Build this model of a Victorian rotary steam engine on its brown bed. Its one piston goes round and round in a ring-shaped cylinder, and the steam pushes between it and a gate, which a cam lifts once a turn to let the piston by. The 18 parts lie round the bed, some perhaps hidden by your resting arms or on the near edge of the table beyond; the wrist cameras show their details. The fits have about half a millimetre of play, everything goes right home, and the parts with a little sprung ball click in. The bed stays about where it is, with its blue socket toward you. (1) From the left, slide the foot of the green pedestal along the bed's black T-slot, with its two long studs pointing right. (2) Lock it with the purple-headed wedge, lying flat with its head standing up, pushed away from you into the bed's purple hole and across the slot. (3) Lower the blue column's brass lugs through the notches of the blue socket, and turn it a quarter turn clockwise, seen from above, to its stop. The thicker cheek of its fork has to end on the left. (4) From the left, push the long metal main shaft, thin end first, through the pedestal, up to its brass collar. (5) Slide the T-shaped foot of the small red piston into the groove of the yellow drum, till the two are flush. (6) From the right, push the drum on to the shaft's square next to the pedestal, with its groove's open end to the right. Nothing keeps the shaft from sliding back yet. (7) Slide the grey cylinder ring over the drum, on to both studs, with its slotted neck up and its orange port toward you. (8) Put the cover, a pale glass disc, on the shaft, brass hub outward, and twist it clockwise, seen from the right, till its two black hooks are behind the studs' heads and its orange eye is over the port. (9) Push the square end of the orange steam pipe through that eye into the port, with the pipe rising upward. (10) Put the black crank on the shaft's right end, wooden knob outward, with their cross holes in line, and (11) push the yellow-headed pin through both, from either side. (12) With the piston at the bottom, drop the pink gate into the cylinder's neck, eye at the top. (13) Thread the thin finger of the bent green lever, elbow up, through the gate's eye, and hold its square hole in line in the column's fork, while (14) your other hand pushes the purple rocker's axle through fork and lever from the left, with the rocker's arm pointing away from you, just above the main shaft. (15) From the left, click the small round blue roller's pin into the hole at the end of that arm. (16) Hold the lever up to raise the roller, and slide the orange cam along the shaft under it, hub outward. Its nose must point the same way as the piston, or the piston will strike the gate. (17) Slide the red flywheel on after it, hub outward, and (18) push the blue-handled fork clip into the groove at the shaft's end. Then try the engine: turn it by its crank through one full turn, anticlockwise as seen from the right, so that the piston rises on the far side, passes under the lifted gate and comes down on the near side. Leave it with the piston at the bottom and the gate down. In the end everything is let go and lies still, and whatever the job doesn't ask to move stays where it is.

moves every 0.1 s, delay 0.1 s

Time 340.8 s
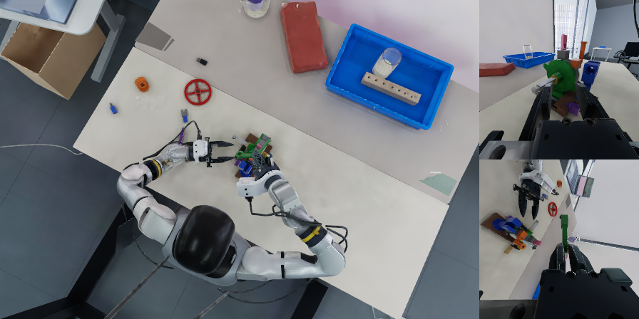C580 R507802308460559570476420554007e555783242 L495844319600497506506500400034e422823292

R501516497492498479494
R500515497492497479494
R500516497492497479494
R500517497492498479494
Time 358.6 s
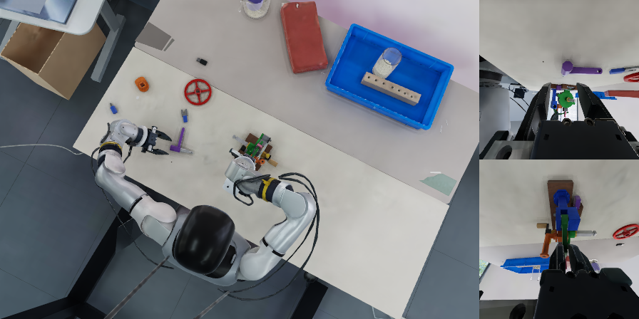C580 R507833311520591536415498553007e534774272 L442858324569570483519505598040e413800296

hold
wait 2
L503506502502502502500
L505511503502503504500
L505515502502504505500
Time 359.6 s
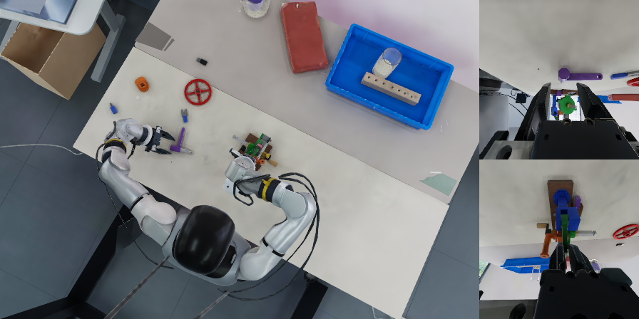C580 R507833311520591536415498553007e534774272 L445862326565574483523502597040e416801299

L503510498e508502506
L503510498e508502507
L502509499
L499506499
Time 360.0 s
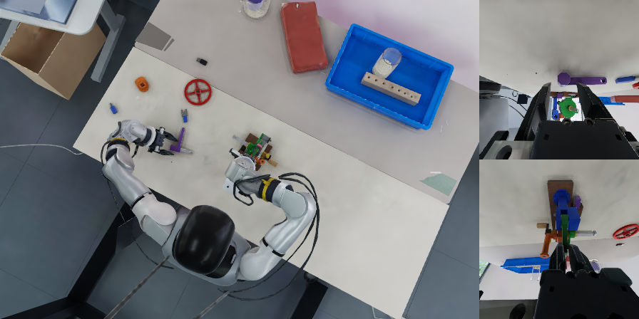C580 R507833311520591536415498553007e534774272 L446865325565574482524503597040e418801300

L500503501
L499502500500499501460
L500501500500499501460
L499501500499500501474
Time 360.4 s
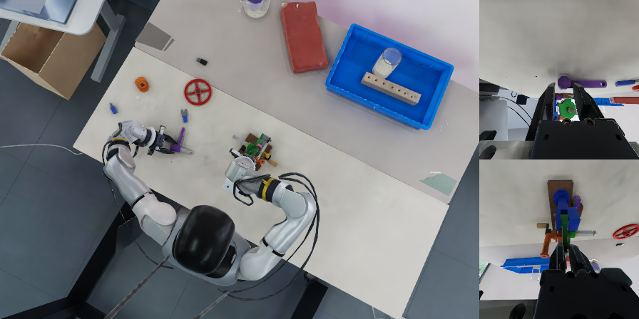C580 R507833311520591536415498553007e534774272 L446866325565574484522502597018e419802300

L500501499499500500483
L499501500500500500483
L500501500500499500483
hold
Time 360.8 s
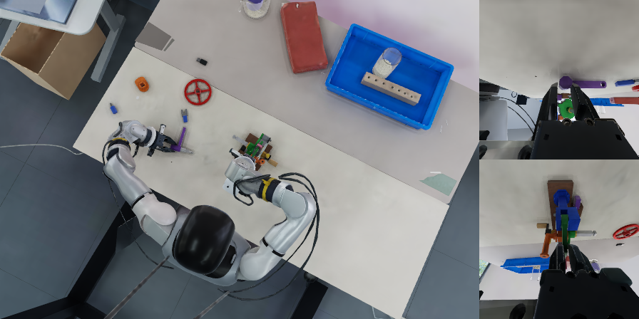C580 R507833311520591536415498553007e534774272 L446866325564575483523503597018e419802300

hold
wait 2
L498483505499501499490
L496466510498502498490
L510457517496506494490
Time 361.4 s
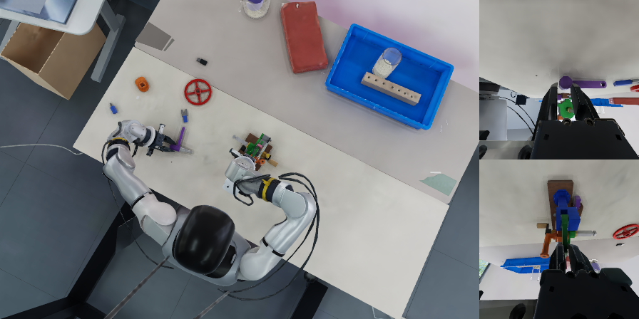C580 R507833311520591536415498553007e534774272 L445864326564575482523504597018e419801301

L526460521494510491490
L536468513495511493490
L537470505498508495490
L531476495498507497490
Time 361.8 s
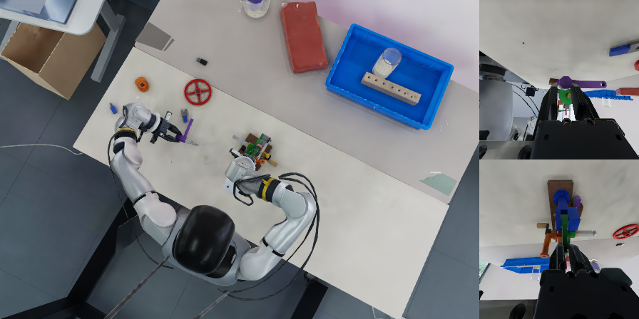C580 R507833311520591536415498553007e534774272 L455850331567568470534507594018e424799304

L531487485496508500490
L533487483497508500490e510476505
L533487483498508500490e511475504
L532490480498506501490
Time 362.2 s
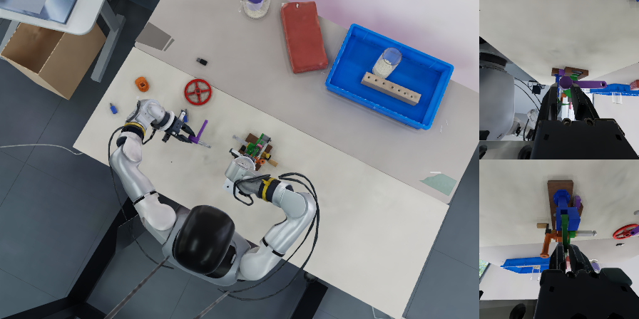C580 R507833311520591536415498553007e534774272 L465844327564567462543510590018e426791305

L531492479497505501490
L531491479498506501490
L520494486499505501490
L518495488500504500490
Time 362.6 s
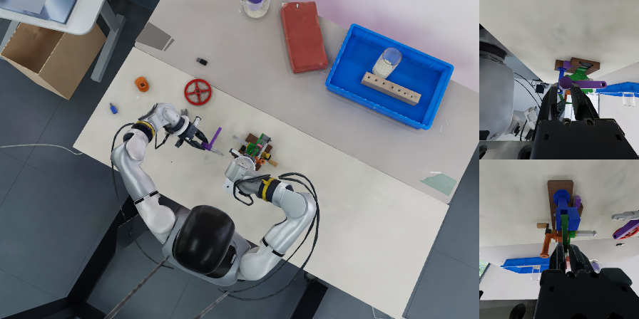C580 R507833311520591536415498553007e534774272 L474842320562566458545514588018e428786306

L518495490501503499490
L520494489501504499490
L517494491501504499490
L515494493502504499490
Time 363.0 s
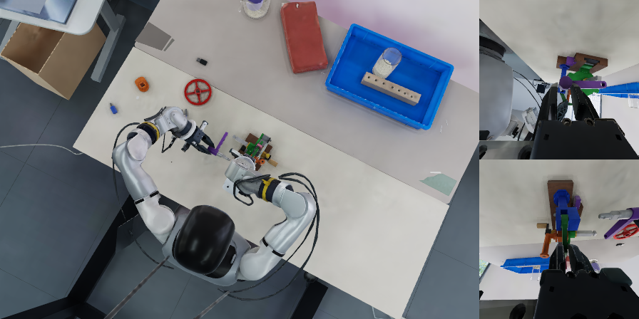C580 R507833311520591536415498553007e534774272 L479842317561566456546515587018e430784306

L513494494502503499490
L513494495502503499490
L512494495501503499490
L512494495501504499490
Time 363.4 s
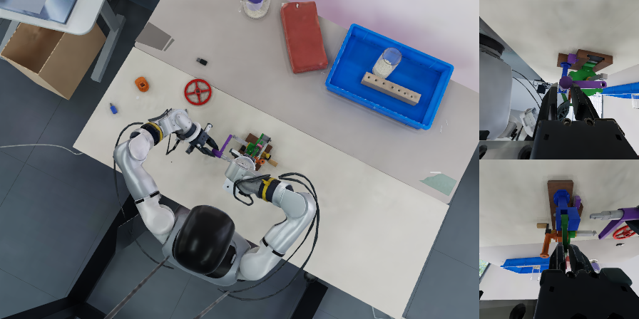C580 R507833311520591536415498553007e534774272 L481842316560567456546516587018e431783306

L511493496502503498490
L509493497502503498490
L507493498502503498490
L506494500502503498490
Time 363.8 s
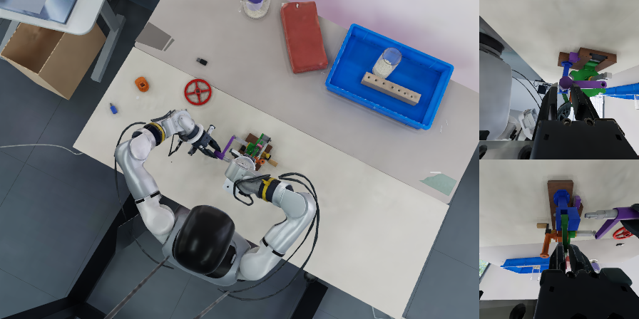C580 R507833311520591536415498553007e534774272 L482842315559567456547516587018e431782307

L506494500502503498490
L506494500502503498490
L506494500502503498490
L505495500502502498490
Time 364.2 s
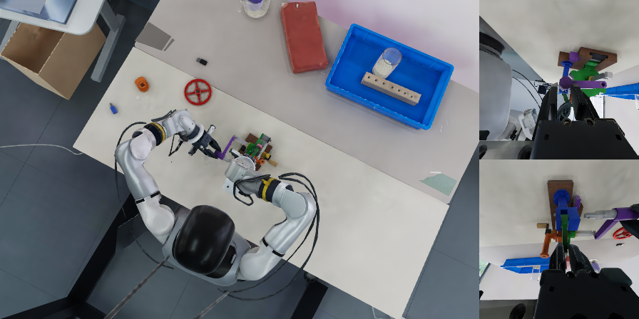C580 R507833311520591536415498553007e534774272 L483842315559567455548516587018e432782307

L503496500
L502498500
hold
hold
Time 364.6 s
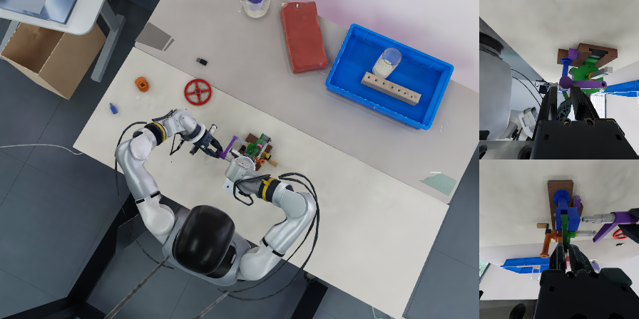C580 R507833311520591536415498553007e534774272 L484840315560567455549514586018e432782307

hold
L502501500
L504502502501502500490
L505503503
L505504505501502499490
L504503502
L505502499
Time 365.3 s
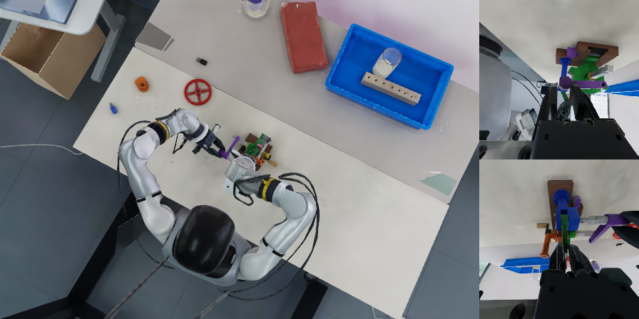C580 R507833311520591536415498553007e534774272 L486841315559567455552512585018e434783308

L505501497
L505501496
L506500496
L506500497
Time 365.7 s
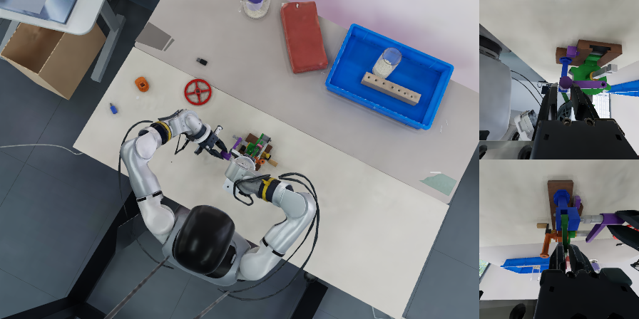C580 R507833311520591536415498553007e534774272 L488842314558567454552512584018e435783308

L504500498
L502499499
hold
hold
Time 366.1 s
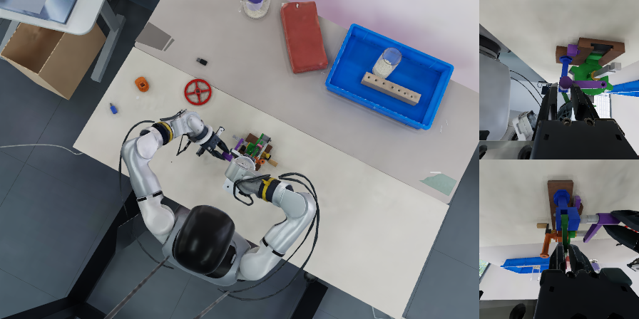C580 R507833311520591536415498553007e534774272 L489842314558567454553512584018e435783308

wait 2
L502499502
L503499502499498499490
L503499502
L501500502
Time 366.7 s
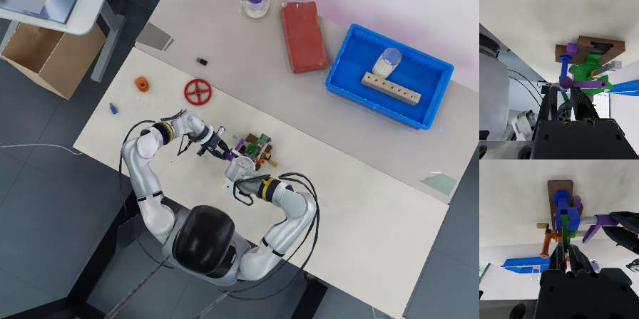C580 R507833311520591536415498553007e534774272 L489841314559567454552512585018e436783308

L501501501
L503500500
L504501499
L504500498
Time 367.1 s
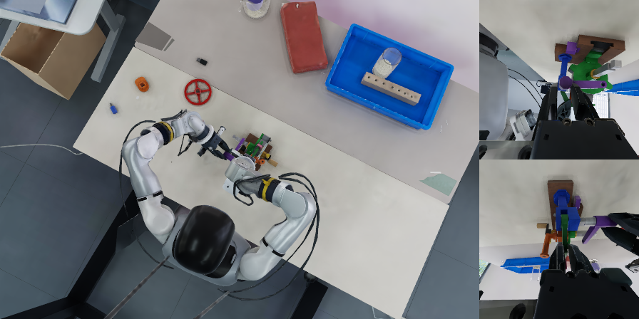C580 R507833311520591536415498553007e534774272 L490841314559567455551513585018e436783308

L505500497
L505499496
L504499498
L502499499
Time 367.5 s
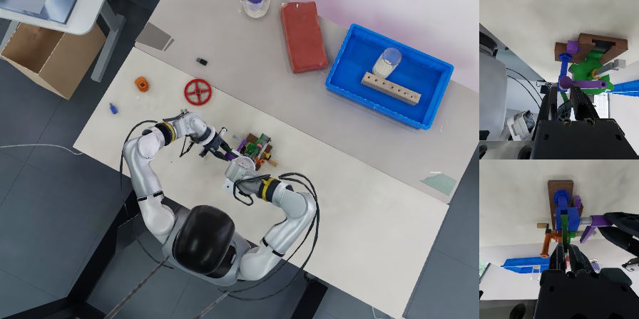C580 R507833311520591536415498553007e534774272 L491842313559567455551513585018e436783308

L502499500
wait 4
L503499499
L504499497
L506499496
L506500496
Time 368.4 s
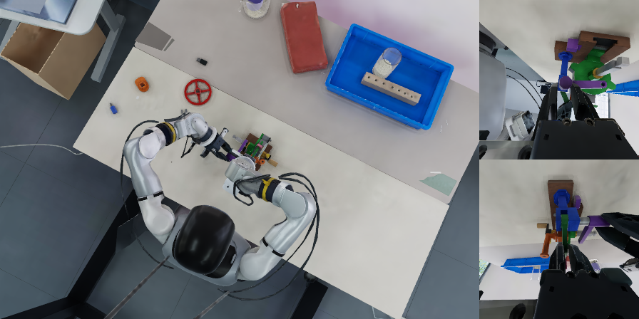C580 R507833311520591536415498553007e534774272 L492841312559567455551513585018e437782308

L507499495
L507499495500501499490
L507498495
L507498496
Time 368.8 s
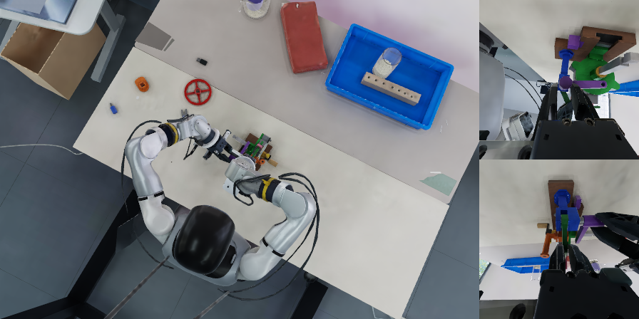C580 R507833310521591535415499553007e534774272 L494841311559567454551513585018e438782309

L507498496
L507498495
L507497495500501497490
L506497496500501497490
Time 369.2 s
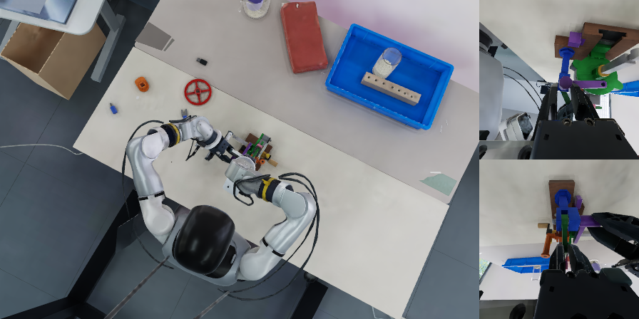C580 R507833310521591535415499553007e534774272 L495841310559567455551513585018e439782309

L505497497
L505497497
L505497497
L505497497
L505497497
L504497497
L504497497
L504497497
L504497498
L504497497
L504497497500501498514
L504497497500501498512
L503497498500501498509
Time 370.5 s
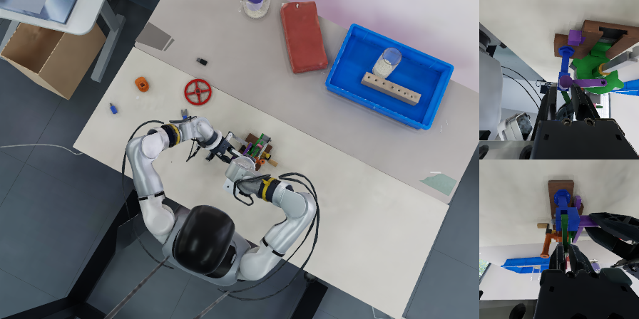C580 R507833311520591535415499553007e534774272 L497840309560566455552511585028e439782309

hold
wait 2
L496492502
L492484507500500501500
L489479509499500503500
